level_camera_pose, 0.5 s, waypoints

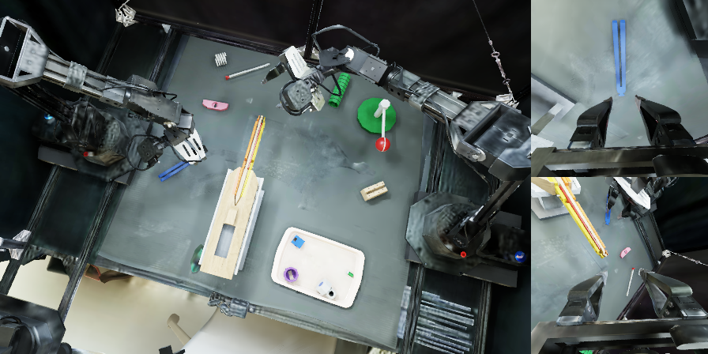R 17 758 409, -74 67 -1, -53 -57 62, 61. L -195 889 311, -2 100 0, -55 -1 84, 43. Camera 936, 0 97 25, 100 0 0
R504689352426567499447443562061 L451722328498600500445499584043

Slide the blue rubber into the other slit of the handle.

R505691353426567498447443563062 L451724328499600500446500584042
